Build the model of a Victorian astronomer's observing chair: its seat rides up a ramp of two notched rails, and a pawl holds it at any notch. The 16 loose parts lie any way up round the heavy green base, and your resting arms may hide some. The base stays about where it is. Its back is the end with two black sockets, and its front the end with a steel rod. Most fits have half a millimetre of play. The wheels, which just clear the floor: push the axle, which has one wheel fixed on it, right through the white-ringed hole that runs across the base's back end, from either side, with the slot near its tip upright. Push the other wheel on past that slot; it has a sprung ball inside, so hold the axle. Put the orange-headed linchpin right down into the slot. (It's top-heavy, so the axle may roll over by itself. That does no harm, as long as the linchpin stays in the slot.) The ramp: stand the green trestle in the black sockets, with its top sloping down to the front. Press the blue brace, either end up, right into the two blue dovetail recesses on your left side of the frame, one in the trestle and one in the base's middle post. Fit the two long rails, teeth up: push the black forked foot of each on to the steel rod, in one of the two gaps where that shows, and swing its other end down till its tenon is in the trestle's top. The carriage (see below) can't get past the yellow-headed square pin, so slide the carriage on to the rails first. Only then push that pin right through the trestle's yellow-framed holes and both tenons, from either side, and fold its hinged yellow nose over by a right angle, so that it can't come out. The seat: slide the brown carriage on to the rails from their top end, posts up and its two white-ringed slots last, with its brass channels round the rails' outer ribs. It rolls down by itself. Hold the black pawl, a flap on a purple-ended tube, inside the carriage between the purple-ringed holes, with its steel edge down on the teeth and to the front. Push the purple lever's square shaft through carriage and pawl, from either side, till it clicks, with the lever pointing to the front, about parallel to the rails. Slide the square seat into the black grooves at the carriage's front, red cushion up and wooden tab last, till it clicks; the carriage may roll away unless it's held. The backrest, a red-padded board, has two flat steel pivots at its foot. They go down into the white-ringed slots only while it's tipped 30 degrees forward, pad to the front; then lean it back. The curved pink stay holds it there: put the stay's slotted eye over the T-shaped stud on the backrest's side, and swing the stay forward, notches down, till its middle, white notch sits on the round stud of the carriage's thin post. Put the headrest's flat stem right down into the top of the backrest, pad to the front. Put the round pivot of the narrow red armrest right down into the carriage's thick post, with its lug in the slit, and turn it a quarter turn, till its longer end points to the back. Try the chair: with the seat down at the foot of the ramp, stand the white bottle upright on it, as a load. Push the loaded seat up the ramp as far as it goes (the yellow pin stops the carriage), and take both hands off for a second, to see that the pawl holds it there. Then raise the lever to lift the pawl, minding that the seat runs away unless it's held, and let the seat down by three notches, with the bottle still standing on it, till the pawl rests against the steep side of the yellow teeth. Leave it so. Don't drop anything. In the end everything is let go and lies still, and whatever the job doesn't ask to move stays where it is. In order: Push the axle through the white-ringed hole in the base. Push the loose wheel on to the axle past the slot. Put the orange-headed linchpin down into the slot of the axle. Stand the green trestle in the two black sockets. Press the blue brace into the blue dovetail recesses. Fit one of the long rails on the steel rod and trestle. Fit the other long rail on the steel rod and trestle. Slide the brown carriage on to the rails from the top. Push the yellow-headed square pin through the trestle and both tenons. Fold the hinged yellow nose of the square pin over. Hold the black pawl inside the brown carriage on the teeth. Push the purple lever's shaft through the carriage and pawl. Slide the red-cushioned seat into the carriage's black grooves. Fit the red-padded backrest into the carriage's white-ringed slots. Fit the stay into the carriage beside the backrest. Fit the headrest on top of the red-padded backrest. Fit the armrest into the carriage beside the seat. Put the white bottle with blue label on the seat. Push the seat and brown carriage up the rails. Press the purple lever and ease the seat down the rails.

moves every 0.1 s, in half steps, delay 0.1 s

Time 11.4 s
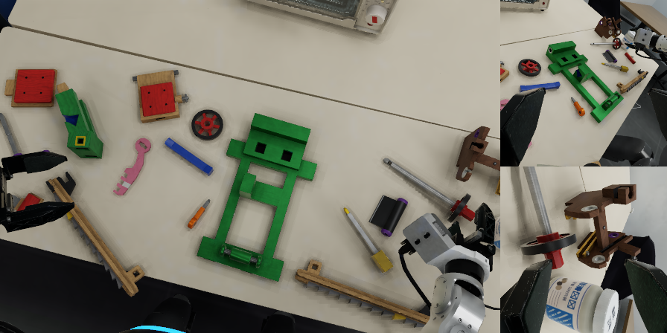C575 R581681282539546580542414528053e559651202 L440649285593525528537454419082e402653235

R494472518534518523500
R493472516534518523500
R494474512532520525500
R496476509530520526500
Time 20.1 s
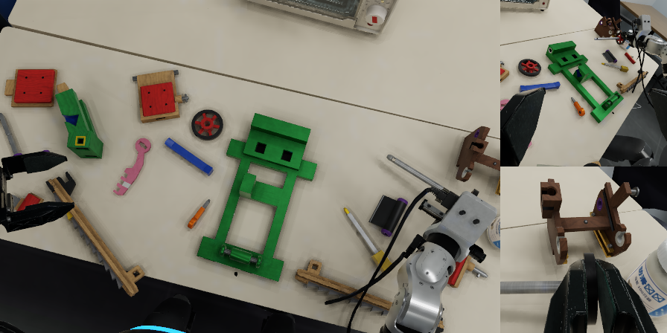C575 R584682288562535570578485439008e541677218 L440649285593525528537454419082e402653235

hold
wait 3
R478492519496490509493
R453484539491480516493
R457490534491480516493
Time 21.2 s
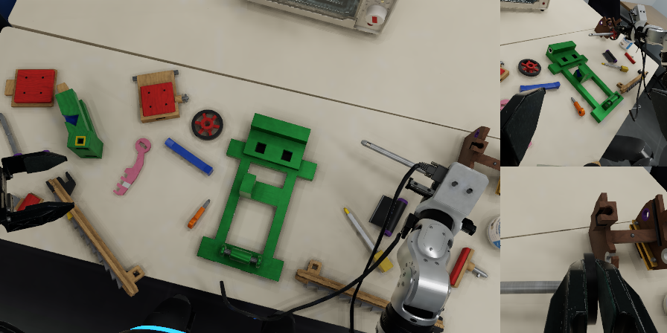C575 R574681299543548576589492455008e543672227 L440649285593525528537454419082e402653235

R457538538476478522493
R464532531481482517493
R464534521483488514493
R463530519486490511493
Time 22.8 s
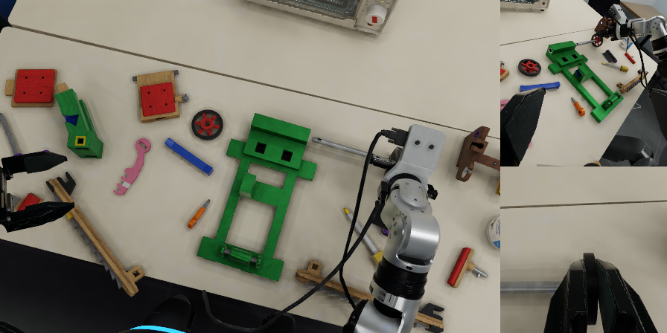C575 R559690309521568570595501470008e541666238 L440649285593525528537454419082e402653235

R493500504
R493500504
R493500504
R493500504
R495500503
R495500503
R495502503
R495502503
R495502503
R495502503
R495500503
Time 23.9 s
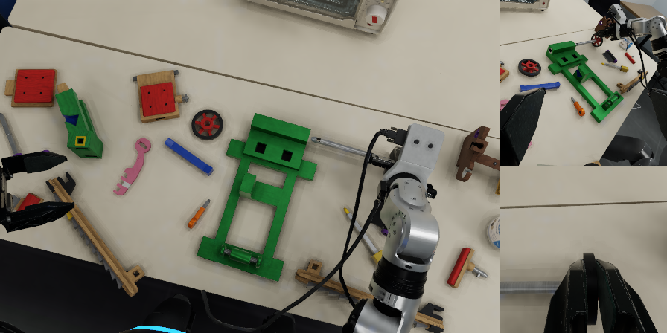C575 R559690309521569570596501471008e541666239 L440649285593525528537454419082e402653235

R495500503
R495500503
R495500503
R495500503
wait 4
R502500498
R505500497498500502493
R502498498
R498500498
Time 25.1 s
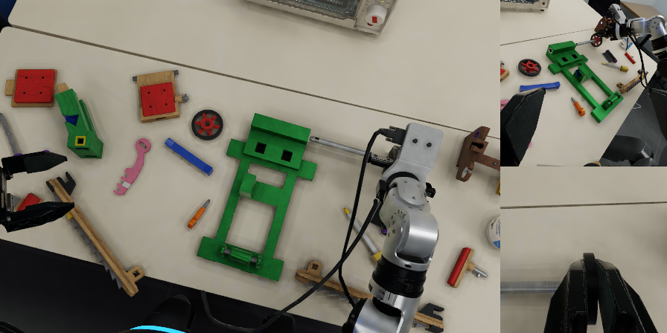C575 R558690309520569570596502471008e541666239 L440649285593525528537454419082e402653235

R494500499
R490500502
R490496502
R490496502
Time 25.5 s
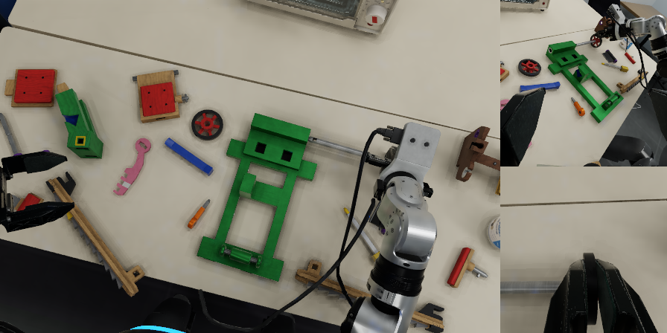C575 R557691310520570569596502471008e540666239 L440649285593525528537454419082e402653235

R488496503
R484498504
R488498503
R488498503
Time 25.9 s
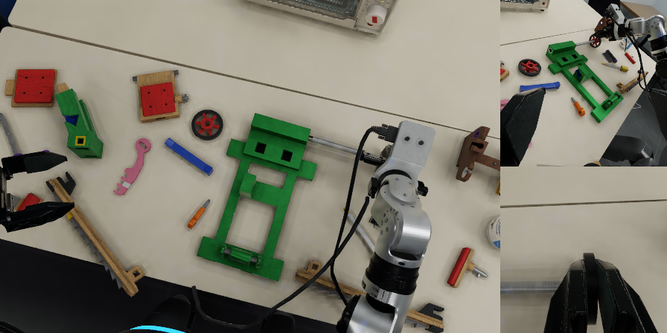C575 R555691310520569569595502470008e539667240 L440649285593525528537454419082e402653235

R486498503
R482498504
R482498504
R488496503
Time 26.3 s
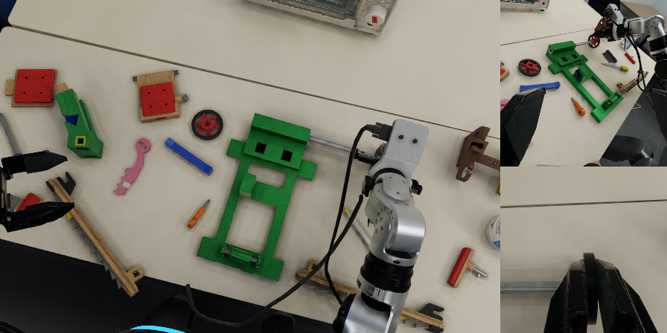C575 R553691311520569569595502470008e537667241 L440649285593525528537454419082e402653235

R488496503
R485498505
R481498506
R481498506
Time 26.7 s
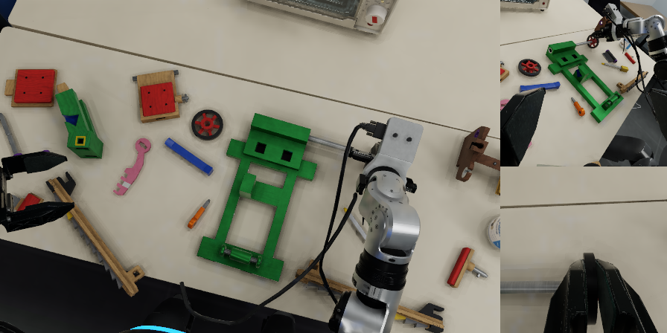C575 R551691311520570569595502470008e536667241 L440649285593525528537454419082e402653235

R482496504
R482496504
R483496506
R485498505
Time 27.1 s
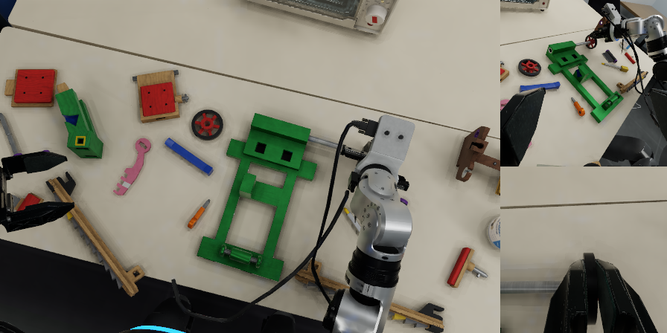C575 R548691312521569569595501470008e534668242 L440649285593525528537454419082e402653235

R485498505
R483496506
R480498504
R482496504e498500500
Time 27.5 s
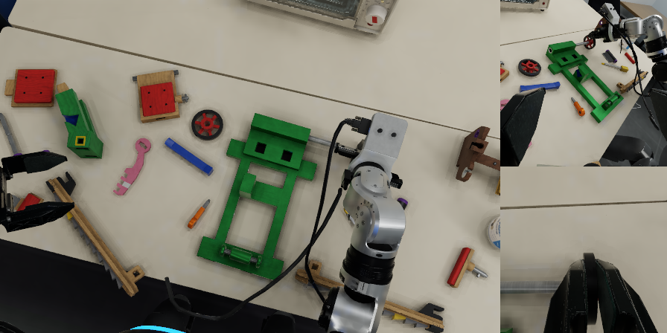C575 R545691313520570569595502470008e533668243 L440649285593525528537454419082e402653235

R483496506e500500500
R477498507
R477498507
R477498507
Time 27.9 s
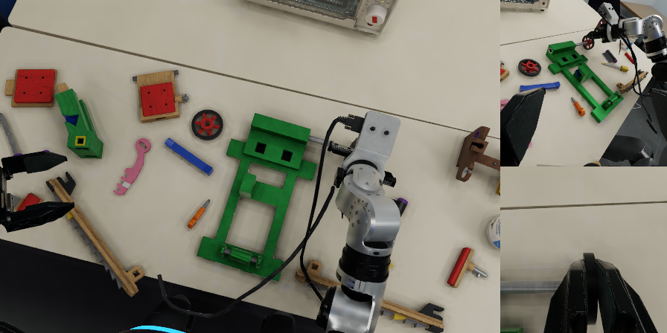C575 R543691314521569569595501470008e532668243 L440649285593525528537454419082e402653235

R483498506
R483498506
R481498506
R479498507
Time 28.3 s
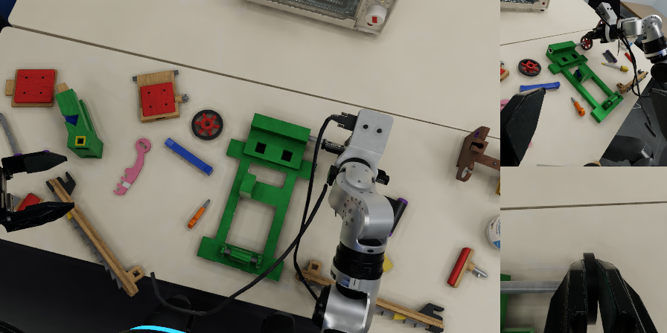C575 R541691314521569569595501470008e530668244 L440649285593525528537454419082e402653235

R479498507
R479496507
R479496507
R479498507
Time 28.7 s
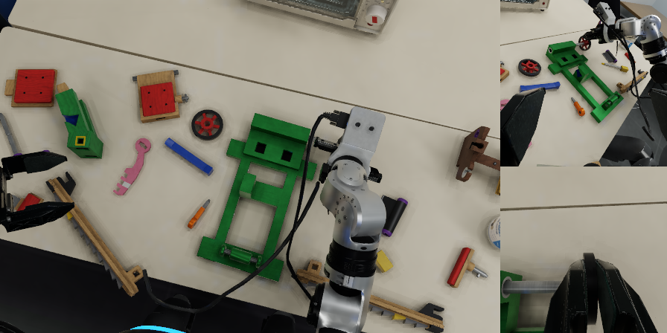C575 R538691315521569569595501470008e528668245 L440649285593525528537454419082e402653235

R477498507
R479498507
R481498506
R479498507
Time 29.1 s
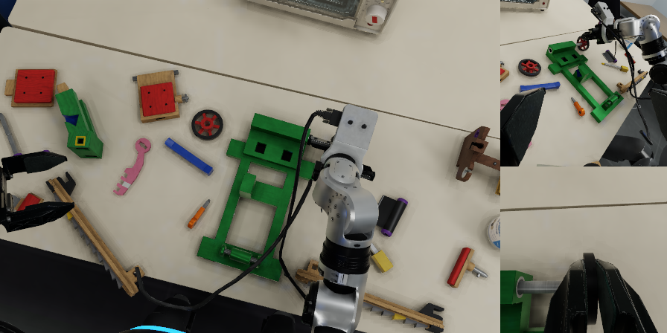C575 R535691316521569569595501470008e526668246 L440649285593525528537454419082e402653235

R477498507
R477498507
R477498507
R477498507
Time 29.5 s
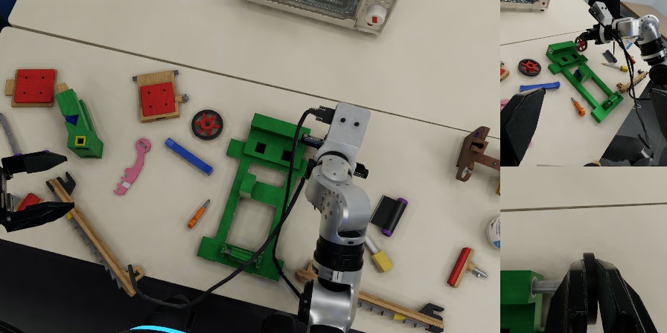C575 R533691317521569569595501470008e525668246 L440649285593525528537454419082e402653235

R479498507
R479498507
R479498507
R477498507
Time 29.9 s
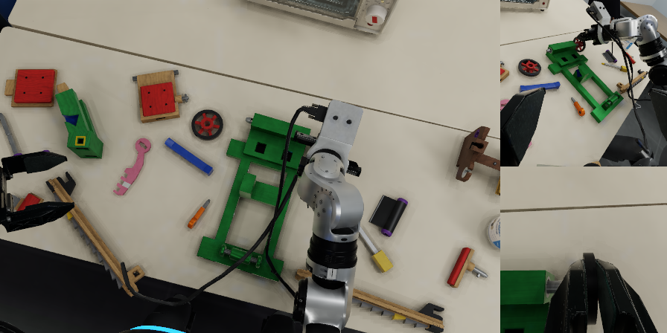C575 R530691318521569569595501470008e523668247 L440649285593525528537454419082e402653235

R477498507
R481498506
R481498506
R479496507
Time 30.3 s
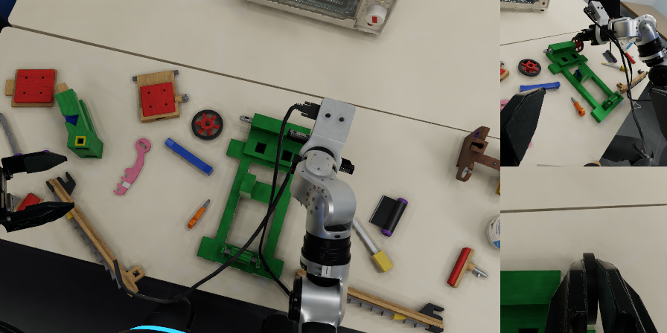C575 R528691318521569569595501470008e521668247 L440649285593525528537454419082e402653235

R480498504
R480496504502496502493
R479496505503494503493
R479496505503494503493
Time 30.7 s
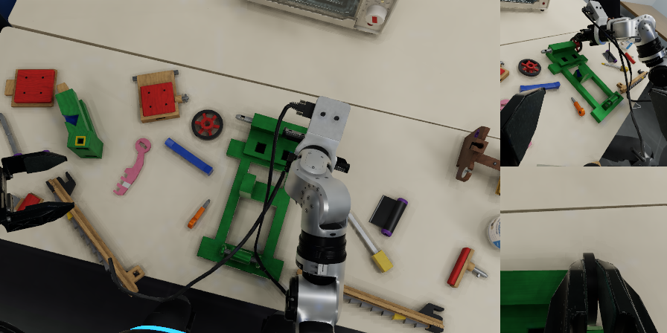C575 R526691319521569569595501470008e520667248 L440649285593525528537454419082e402653235

R473496506503492505493
R469494507504492507493
R471494507504492507493
R473494506503492505493
R477494505503492505493
R477494505503492505493
R477494505503492505493
R477494505503492505493
R477494505503492505493
R475494506503492505493
R475494506503492505493
R479494505503494503493
R480494504503494503493
R486496503503496503493
R494498501500498502493
R498498500500500500493
R502500500500502498493
R502502500
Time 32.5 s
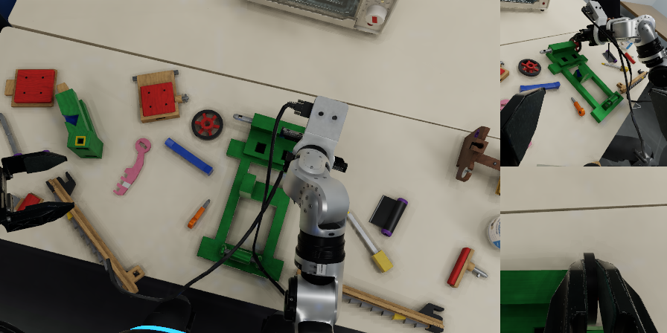C575 R525691319520569569595503470008e520668248 L440649285593525528537454419082e402653235

hold
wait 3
R500500500500500498514
R502500500500500500512
R502500500500500500508
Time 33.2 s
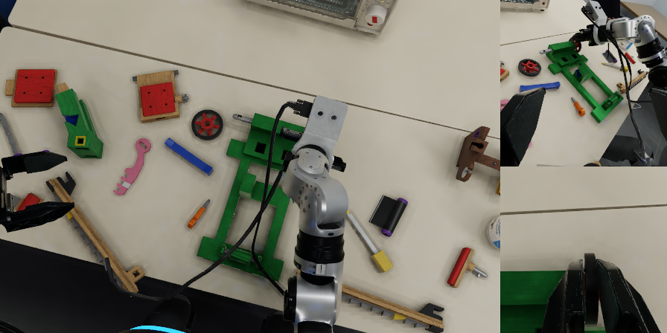C575 R525690319519569570595503470018e520668248 L440649285593525528537454419082e402653235

hold
R506500499
R506500499
R505500497
R505500497
R506500499
R505502497
R505502497
R505502497
R505502497
R505502497
R505502497
R505502497
R505502497
R504502499
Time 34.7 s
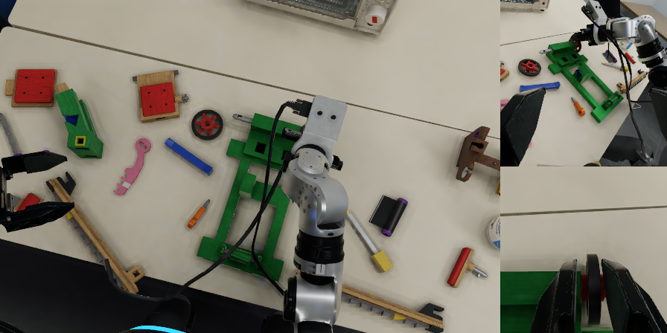C575 R525690319519569570596503471018e520668248 L440649285593525528537454419082e402653235

hold
R504502499
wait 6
R474480477498494500500
R451456456498488500500
R429462469500480502500
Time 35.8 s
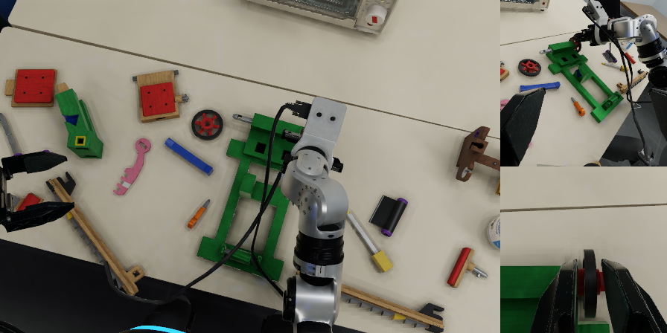C575 R523687316520570569596501471018e518668248 L440649285593525528537454419082e402653235

R416484492501470504500
R415504507498470500500
R442504507498480500500
R437506504498478500540
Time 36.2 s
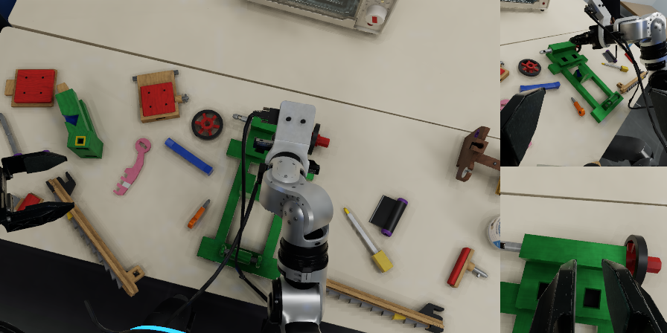C575 R509686315507570571599503487018e514668248 L440649285593525528537454419082e402653235

R427506504500474500540
R415508505500470500540
R414508501500470498530
R424508499500472498517
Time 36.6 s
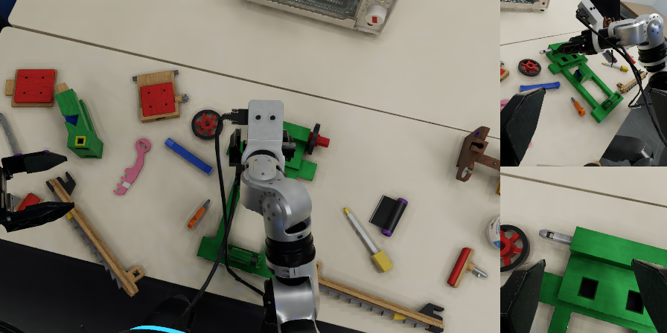C575 R497687316497571571600502503075e512667249 L440649285593525528537454419082e402653235

R436508496500476498506e495490507
R446506496500480498500
R458504497500486500500
R469502497500490500500
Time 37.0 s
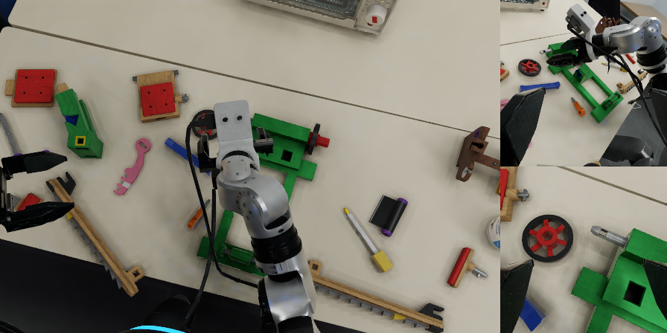C575 R488688316490571570599499515081e511665250 L440649285593525528537454419082e402653235

R469502497500490502500
R472500496500490502500
R475500497500490500500
R475500497500492500500
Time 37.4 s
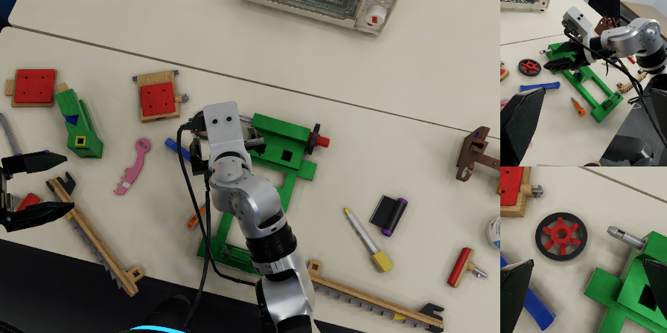C575 R485689315487571569598499520081e511665250 L440649285593525528537454419082e402653235

R475500497500492500500
R477500497500492502500
R483498498
R487498499
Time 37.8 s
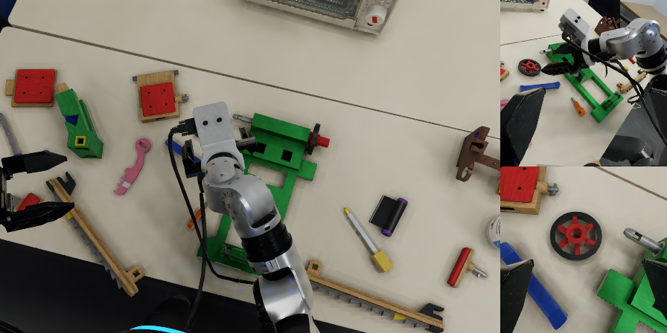C575 R481689314484571568597498525081e510664250 L440649285593525528537454419082e402653235

R492498500
R492498500
R494496501
R494498501
R494498501
R496496501
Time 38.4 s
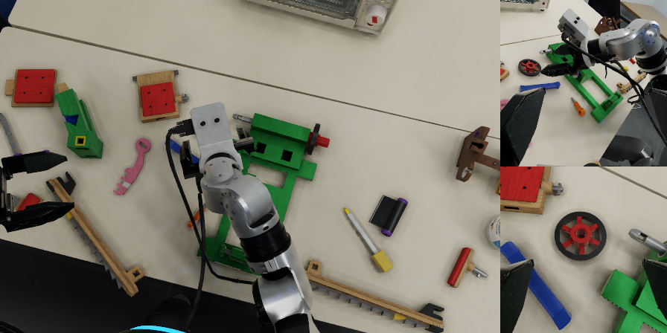C575 R481690314483572568597499525081e510664250 L440649285593525528537454419082e402653235

R496496501
R496496499
R496496501
R496496501
R496496501
R496496501
R496496501
R496496501
R496496501
R496496501
R496498499
hold
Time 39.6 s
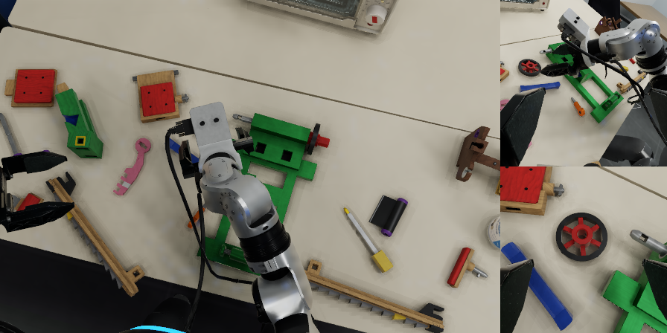C575 R480689314483571568597499525081e510664250 L440649285593525528537454419082e402653235

hold
hold
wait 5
R495518513500502500487
R492532526500502500487
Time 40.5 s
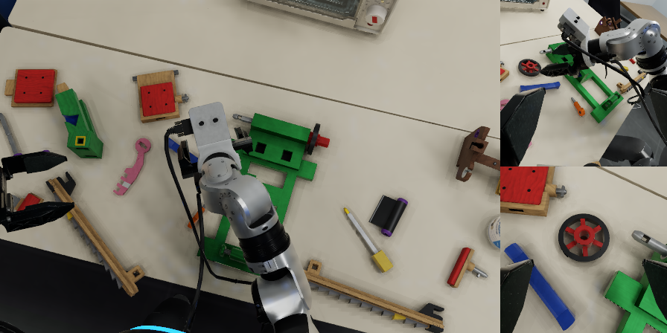C575 R480690315482571568597500525076e509664250 L440649285593525528537454419082e402653235

R491540531500502500493
R494532526
R495524522
R498518519
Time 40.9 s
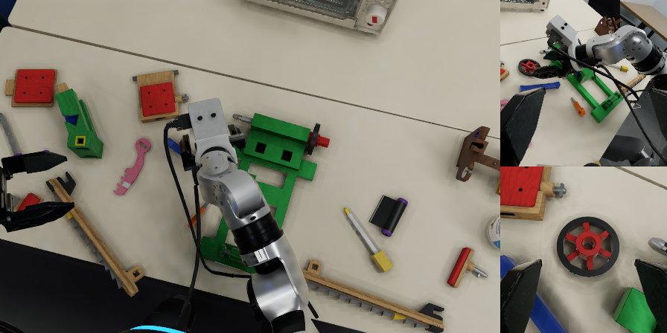C575 R478696319482571568597501524069e508662252 L440649285593525528537454419082e402653235

R498516517
R499514515
R501510512
R503510512
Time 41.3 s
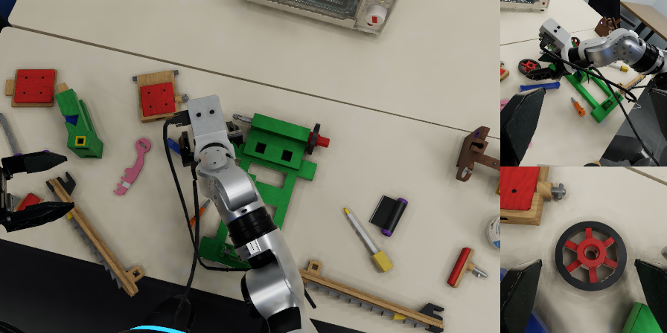C575 R477699321482571568597502524069e506659253 L440649285593525528537454419082e402653235

R501510514
R501508512
R504506507
R503502503
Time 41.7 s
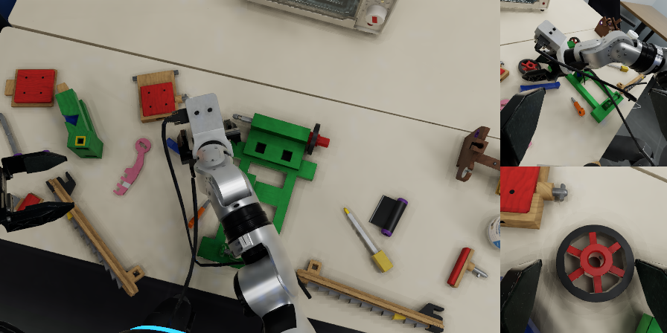C575 R476701322482572567597502524069e504656253 L440649285593525528537454419082e402653235

R503496505
R503494505
R503494505
R503496503
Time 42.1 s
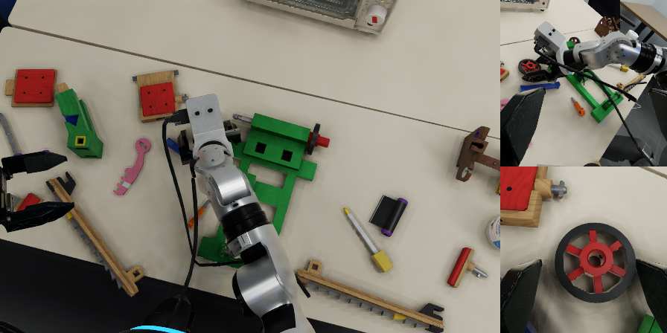C575 R476701322482572567597502524069e504656253 L440649285593525528537454419082e402653235

R503496503
R503494505
R503496503
R503496503
R503496503
R503496503
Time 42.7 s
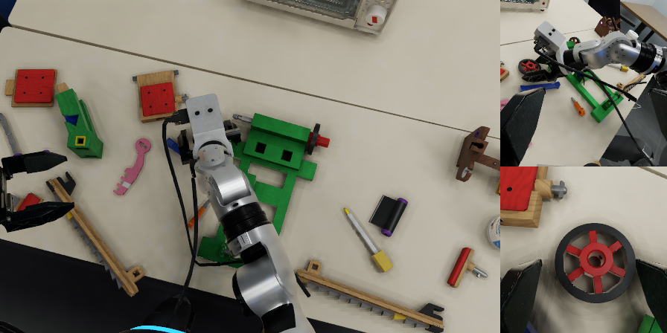C575 R476701323482571568597502524069e503656254 L440649285593525528537454419082e402653235

R503496503
R503496503
R503496503
R503496503
R503496503
R503496503
R503496503
R503496503
R503496503
R503498503
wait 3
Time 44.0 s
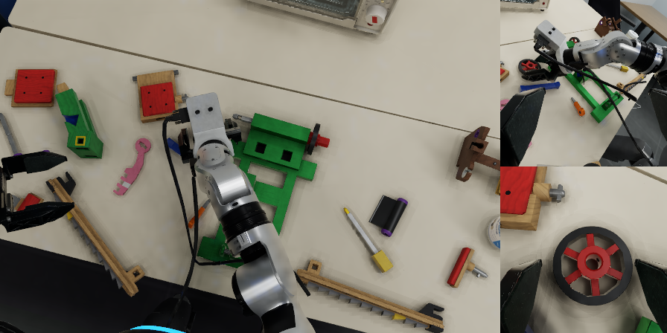C575 R477700323482571568597501524069e503656254 L440649285593525528537454419082e402653235

hold
R500500500500500500460
R500500500500500500460
R500490500500500500460
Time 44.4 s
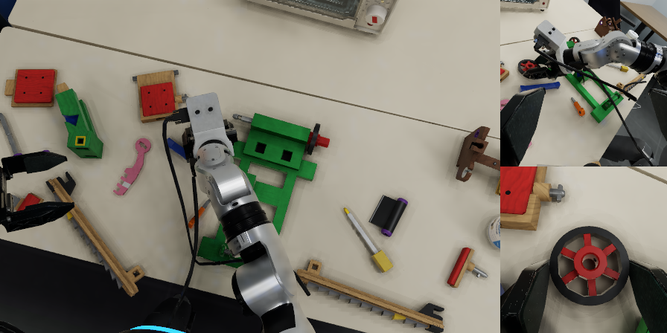C575 R477700323482571568597501524055e504656254 L440649285593525528537454419082e402653235

R500480500500500500460
R498460498500500500460
R502448498
R499464496
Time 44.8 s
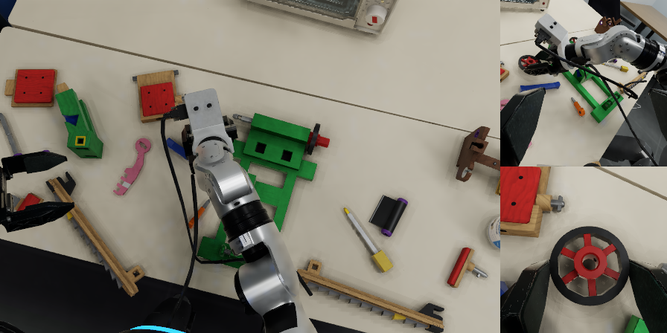C575 R477695323483571569597499524055e504655254 L440649285593525528537454419082e402653235

R497482497
R498496498
R498498498
hold
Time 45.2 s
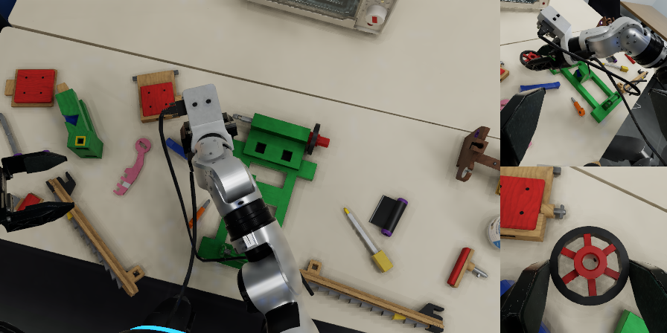C575 R477693323483571568597499525055e506656254 L440649285593525528537454419082e402653235

hold
R500490502501500512490 L500510516510496510500
R503482505505498521490 L500522535522494524500
R511482504504498528490 L494534546528492533466
R514484499502498528490 L491540549529490537466
R516482496502496528490 L489538550531490536480
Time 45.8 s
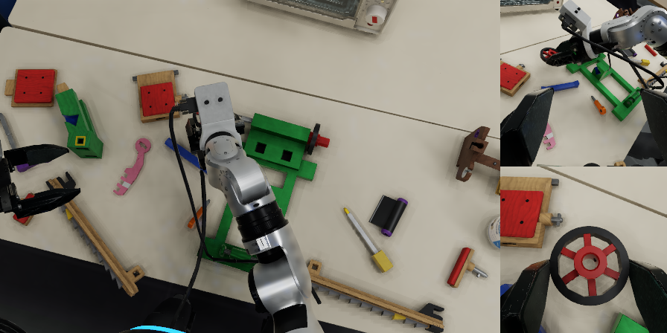C575 R480690324475567570596511524055e510659253 L439653291587535536546472416051e403654236

R519482492504494528490 L490534547533492536500
R524480488506494527490 L492532545532496534500
R525476484506492527490 L495528542532498534500
R528470479508490527490 L497522542534500533500
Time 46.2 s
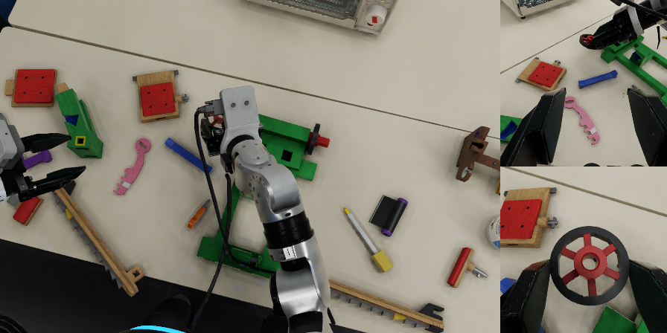C575 R485688322464560571593524527055e518664250 L438659299577545546552497415048e403655237

R533468472510490526490 L501520539534502533500
R534466461512488524490 L506514536536504533500
R533464454513486522490 L509512533536506533500
R528466444514482517490 L515508529536508531500
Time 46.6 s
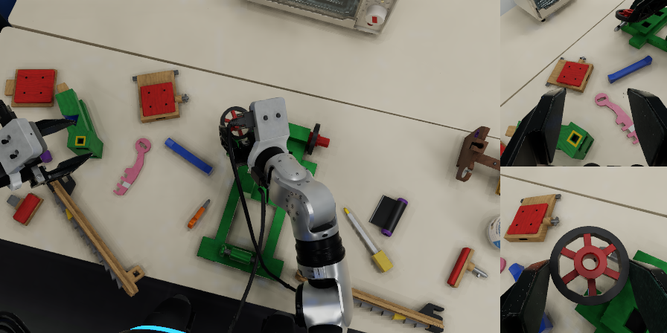C575 R492684316452551572588534534055e526669245 L438662305569549554548524416048e404656238

R525468437513480513490 L516506527536510531500
R518470432512480510490 L524502523537512529500
R513474429512480506490 L527500521537514527500
R508480428509478502490 L533498517537518527500
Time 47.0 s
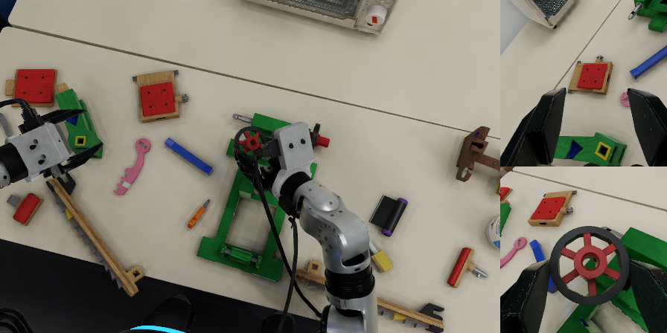C575 R497680305442544569581535546055e534672237 L442664309564549559536549421048e405657239

R506484427506478501490 L536498512537520527500
R502490426504478499490 L541498507536522525500
R499494424504478499490 L546498504536522523500
R497496423501478496490 L549496499537524520500
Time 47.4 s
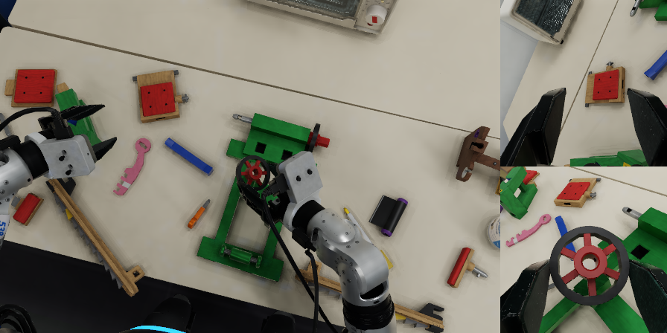C575 R497679292434543562575532558055e540674229 L448664311564546561518568429048e406658241

R495498423501478496490 L552498494535526519500
R495500444500484498490 L555498488535528519500
R500502465500490498490 L558498485535530519500
R503500485 L559500479533532517500
